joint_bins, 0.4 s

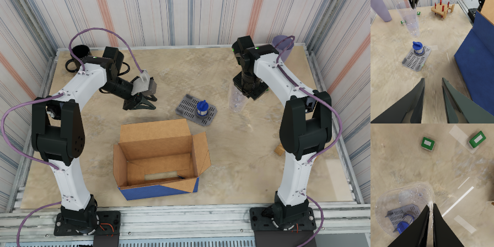R joints 16 112 97 -65 13 65, 407 -234 128, 21 -17 -96, -78 -63 -6, 7. L joints -12 111 89 -60 50 81, 356 101 155, -7 -76 -64, -100 9 0, 29. Camera -169 -2 936, 50 0 -87, -2 -100 -1

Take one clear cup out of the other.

128 130 151 99 130 130 0 128 128 128 128 128 128 83
